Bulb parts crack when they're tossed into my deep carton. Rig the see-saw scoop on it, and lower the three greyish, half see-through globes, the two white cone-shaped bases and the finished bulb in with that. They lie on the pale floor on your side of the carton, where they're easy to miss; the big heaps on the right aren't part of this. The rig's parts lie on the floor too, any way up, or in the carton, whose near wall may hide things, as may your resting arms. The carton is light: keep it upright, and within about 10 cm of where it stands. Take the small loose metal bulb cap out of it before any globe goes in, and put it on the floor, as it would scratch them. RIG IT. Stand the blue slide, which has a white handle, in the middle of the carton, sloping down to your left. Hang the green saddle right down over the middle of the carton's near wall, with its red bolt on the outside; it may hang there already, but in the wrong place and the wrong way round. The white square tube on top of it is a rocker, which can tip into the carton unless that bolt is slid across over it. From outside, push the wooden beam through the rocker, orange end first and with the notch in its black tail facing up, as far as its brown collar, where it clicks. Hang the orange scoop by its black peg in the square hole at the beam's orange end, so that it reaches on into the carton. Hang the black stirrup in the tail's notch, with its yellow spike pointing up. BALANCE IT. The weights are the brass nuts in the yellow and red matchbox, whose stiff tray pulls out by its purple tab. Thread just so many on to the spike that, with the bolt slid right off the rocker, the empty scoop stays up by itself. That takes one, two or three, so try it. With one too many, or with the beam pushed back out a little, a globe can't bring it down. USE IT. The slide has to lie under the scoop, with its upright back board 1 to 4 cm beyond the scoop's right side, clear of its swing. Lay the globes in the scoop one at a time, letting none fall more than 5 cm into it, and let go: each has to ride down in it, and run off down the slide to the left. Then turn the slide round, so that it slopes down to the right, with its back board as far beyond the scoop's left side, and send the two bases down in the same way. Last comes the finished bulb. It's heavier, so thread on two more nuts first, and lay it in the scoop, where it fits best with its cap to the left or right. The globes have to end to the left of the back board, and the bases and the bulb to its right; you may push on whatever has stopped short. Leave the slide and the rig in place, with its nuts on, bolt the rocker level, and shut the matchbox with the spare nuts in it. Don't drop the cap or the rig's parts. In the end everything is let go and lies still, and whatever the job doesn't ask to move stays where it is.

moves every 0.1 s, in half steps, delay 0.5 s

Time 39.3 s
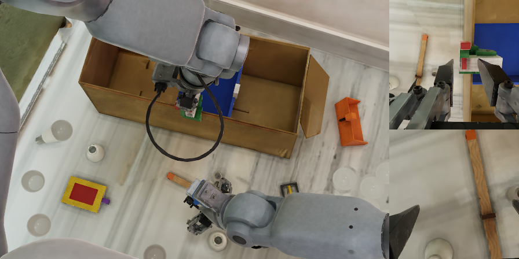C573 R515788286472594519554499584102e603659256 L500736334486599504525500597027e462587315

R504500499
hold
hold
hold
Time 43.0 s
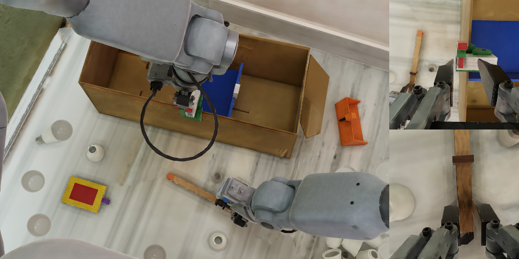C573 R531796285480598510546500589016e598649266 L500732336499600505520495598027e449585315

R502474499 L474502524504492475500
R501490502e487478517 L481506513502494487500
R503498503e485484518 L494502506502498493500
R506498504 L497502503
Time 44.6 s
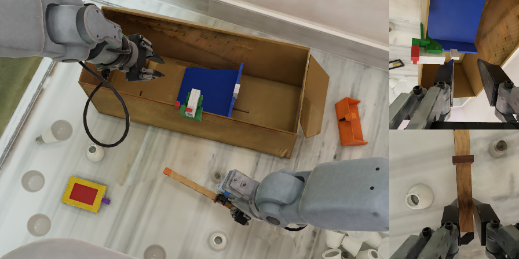C573 R526782280475597504550510586016e601638269 L489727351544588518497481598027e409588310

R389450447456544551490e500548477
R396438474461546554490e502550474
R413432505466548554490e501550472
R433432532471552552490e500548470
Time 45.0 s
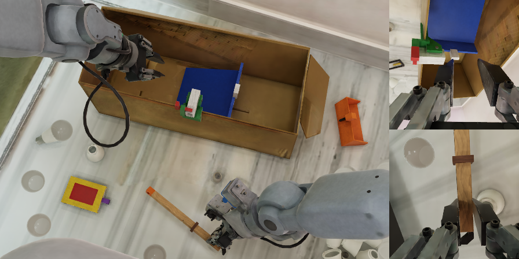C573 R508780259448584482558550564016e601644266 L489727351544588518497481598027e409588310

R457438553478554548490e498548469
R481446562483552544490e498544469
R504456566490548539490e498542469
R523466566497546533490e498538469
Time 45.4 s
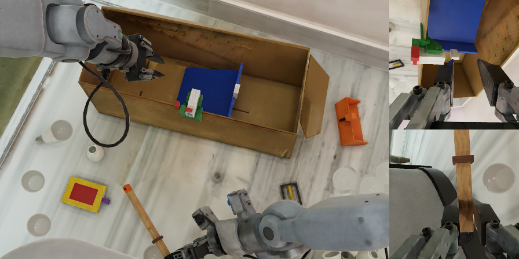C573 R485765254414550486545585525016e601653261 L489727351544588518497481598027e409588310

R535476560498542526490e498532471
R539482546501536521490e498526475
R538488536503530514490e499522479
R529494522503522509490e499516484
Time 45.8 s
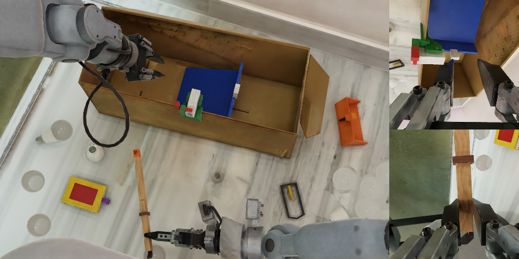C573 R479753267403521514522598503016e601661256 L489727351544588518497481598027e409588310

R518498511502512506490e499510490
R506502500e499504496
hold
hold
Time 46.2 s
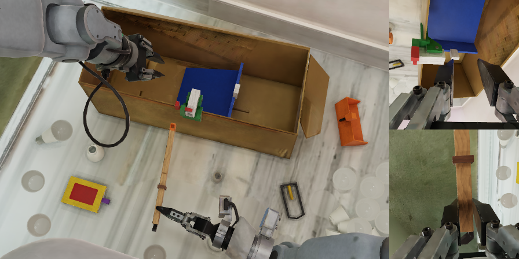C573 R487747280410502544502600499016e601667251 L489727351544588518497481598027e409588310

hold
hold
R501500504
R501498510499498503490
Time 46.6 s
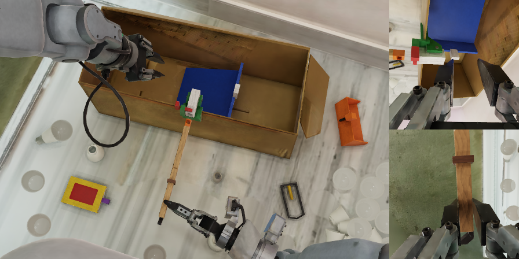C573 R489746282413500548500600500016e600669250 L489727351544588518497481598027e409588310

R502496512
R503498516e507500489
R503498514e510502486
R505500513
R503498508
R503500508
R501500510
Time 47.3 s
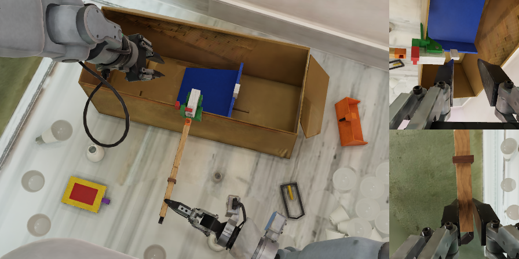C573 R489746283412499547499600500016e600669249 L489727351544588518497481598027e409588310

R503498514
R503496516
R504498518e506500494
R504498524e504500492
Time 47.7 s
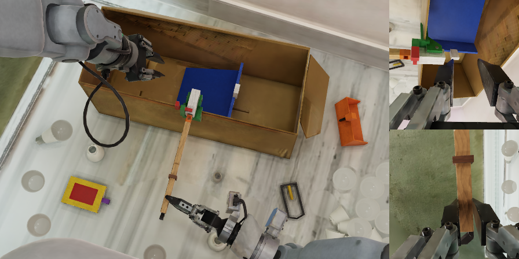C573 R490746285412499548499600499016e601669248 L489727351544588518497481598027e409588310

R507498527
R507498519
R505498513
R503498509
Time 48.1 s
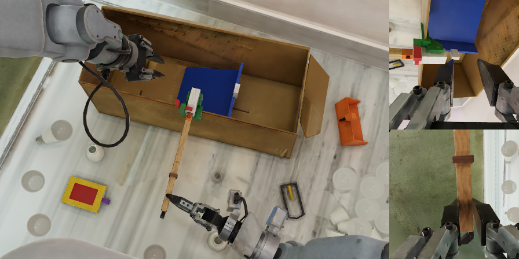C573 R490746286412499547499600499016e601669248 L489727351544588518497481598027e409588310

R503498509
R503498508
R501500504
hold
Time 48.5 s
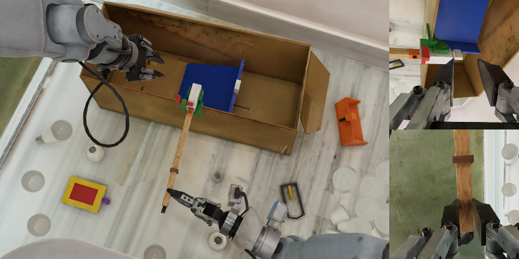C573 R491746288412499547499600499016e602669248 L489727351544588518497481598027e409588310

hold
hold
hold
R505500520
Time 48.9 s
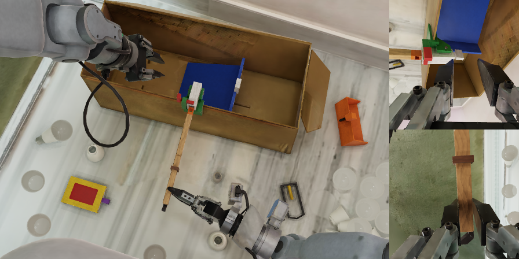C573 R491746289412499548499600500016e602669248 L489727351544588518497481598027e409588310

R509500537
R514498552
R515496556502498499490
R515496556
R516496558
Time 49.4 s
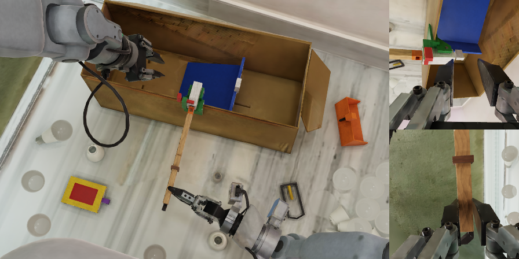C573 R491746290412499547499600499016e602668249 L489727351544588518497481598027e409588310

R515498556e499498504
R514498554499498498490e499500503
R513500550
R514500554
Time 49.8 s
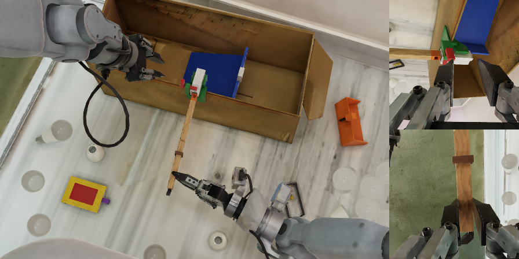C573 R494746301412499547499600499016e601667251 L489727351544588518497481598027e409588310

R513500550
R511498545
R510498537
R509498531
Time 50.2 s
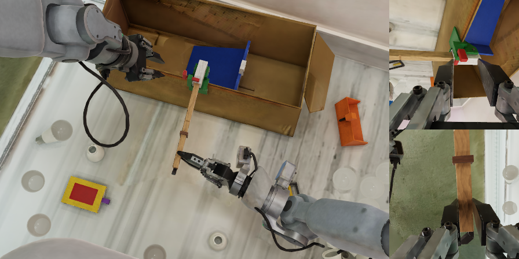C573 R497746311411500546499600499016e599667253 L489727351544588518497481598027e409588310

R510500528e500506494
R514500529e501506491
R517500524
R518500521
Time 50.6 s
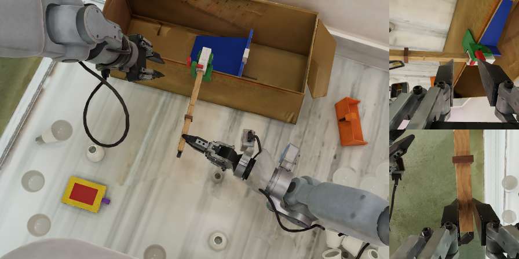C573 R498746319411500545499600498016e597667255 L489727351544588518497481598027e409588310

R518500521
R518500521
R520500521
R520500521
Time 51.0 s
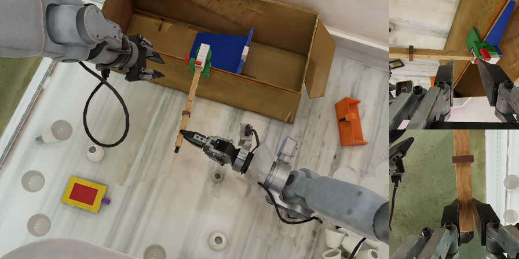C573 R497746321410500544499600498016e596668255 L489727351544588518497481598027e409588310

R518500521
R520500521
R524496519501502497490
R527494518501498497490
R525494519
R524500519
R522500520
R522500520
R522500520
R522500520
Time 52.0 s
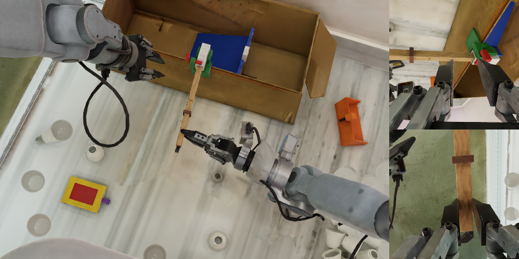C573 R498745321409500541499600497016e596667256 L489727351544588518497481598027e409588310

R520500521
R520500521
R527494518502502499490
R533488516504498499490
R529492517
R524496519
R521498518
R521498518
R521498518
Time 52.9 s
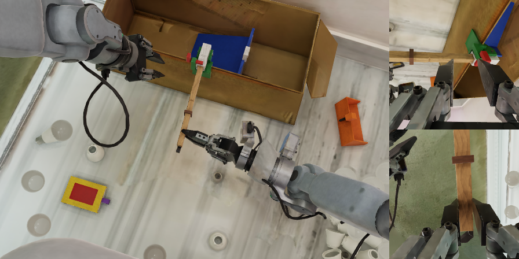C573 R499744320408499539498600497016e597666256 L489727351544588518497481598027e409588310

R519498519
R519498519
R521498518
R521498518501506497521
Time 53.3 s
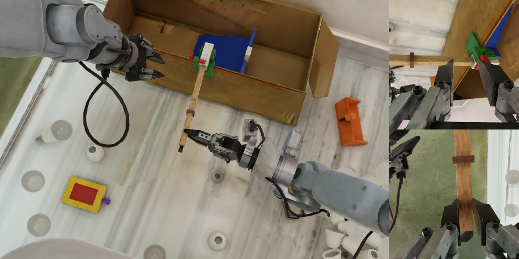C573 R499743321408499538498600498016e597666256 L489727351544588518497481598027e409588310

R519498519501506497521
R532500502502502499516
R536504475
R548510473
R541508473
R521504482
R505504490
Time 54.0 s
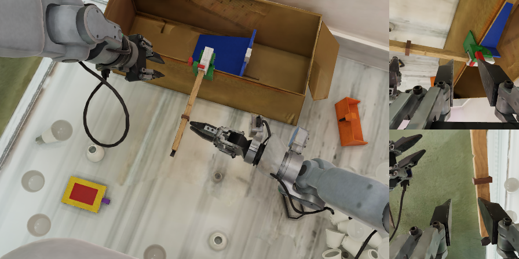C573 R503742324409499541498600500035e599664255 L489727351544588518497481598027e409588310

R497500492
R498502494
R498502494
R498502494
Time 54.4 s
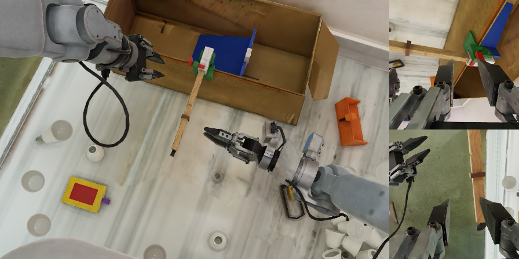C573 R512743320409499541499600500035e601664253 L489727351544588518497481598027e409588310

R498502494
hold
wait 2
R493502498500504500517 L510506509496506499500
R484506497502508499517 L517512519491512499500
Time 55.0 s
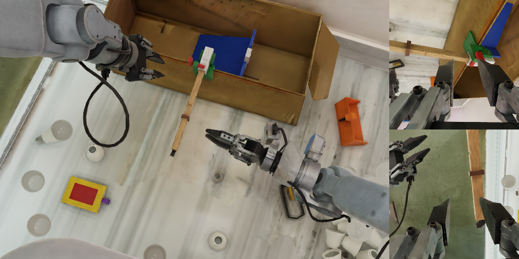C573 R511743319409499541499600499035e602663253 L489727351544588518497481598027e409588310

R478506493500510500511 L535526545487524498500
R480506490500510500500 L549538563482536496500
R480506492500510500500 L546544567484534497500
R481506494500512500500 L535544560487526498500
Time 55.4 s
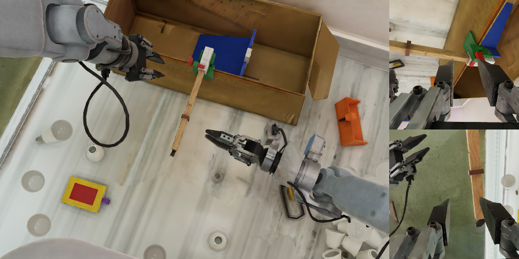C573 R511743319409500541499600499040e602664253 L490728351545588516499483599027e412590312

R480506492501512502500 L525534536491518499500
R480506492499510503500 L515524525496510499500
R480508492498510501500 L506512511
R479506495500512500500 L504504505
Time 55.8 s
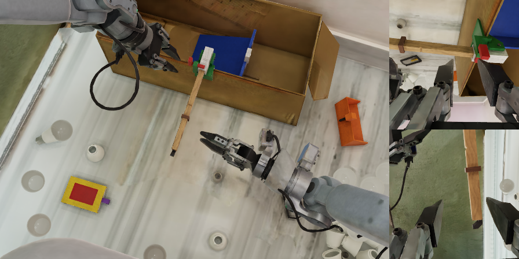C573 R508745318412500548500600500051e602665251 L499734358548587494521495598027e423598318

R487504494500506500500
R494500496e502508487
Re503506490
hold
